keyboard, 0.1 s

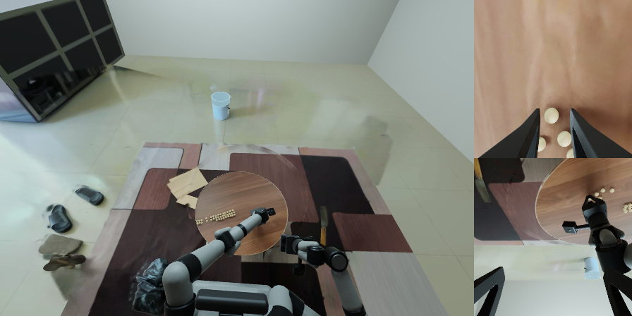R 282 883 344, 5 82 57, -100 2 7, 89. L 175 1198 584, 10 98 14, 33 10 -94, 26. Camera 1218, 3 72 69, 100 -4 0

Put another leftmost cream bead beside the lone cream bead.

R> x1 L> a1 r5 w1
